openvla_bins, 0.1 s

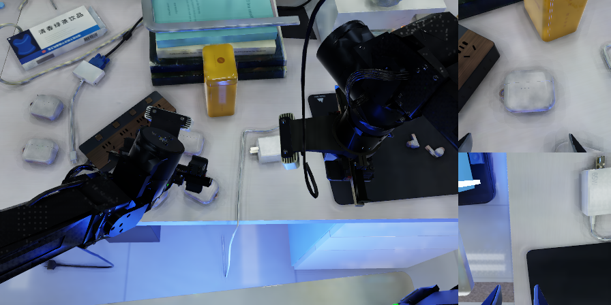R 152 20 567, -10 45 89, -1 -89 45, 24. L -98 5 683, 17 -29 94, 96 26 -9, 71. Camera 688, 3 -44 -90

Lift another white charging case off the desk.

128 128 128 128 128 128 65 129 129 133 130 127 127 210
